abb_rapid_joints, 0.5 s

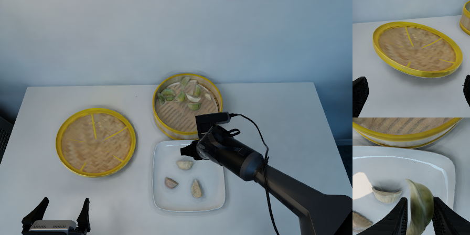R joints 39 101 -71 -14 53 42, 316 -90 119, 28 -2 -96, 7 -100 4, 26. L joints -1 0 2 -4 23 5, 174 288 149, 93 -3 -36, -5 -100 -6, 99. Camera 88 -1 773, 46 -1 -89, -4 -100 0
T_ROB_R: MoveAbsJ [39.0,101.1,-71.2,-14.5,53.3,42.4], vmax, fine, tool0;
T_ROB_R: g_MoveTo 25.7;
T_ROB_L: MoveAbsJ [-1.5,0.2,2.2,-4.1,22.7,5.0], vmax, fine, tool0;
T_ROB_L: g_MoveTo 99.4;

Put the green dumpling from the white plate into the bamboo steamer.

T_ROB_R: MoveAbsJ [32.3,121.9,-95.5,-14.3,48.4,36.0], vmax, fine, tool0;
T_ROB_R: g_MoveTo 20.9;
